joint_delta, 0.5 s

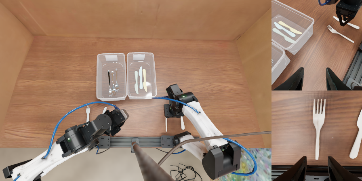R joints 19 72 46 -69 -2 16, 153 -195 98, -10 1 -100, 1 -100 -1, 32. L joints -57 32 41 -48 -1 -1, 121 67 231, 44 -65 -62, -82 -57 0, 32. Camera 26 37 899, 32 -4 -95, 0 -100 4

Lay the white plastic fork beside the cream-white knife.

R502498507495501507501 L500500500500500500501
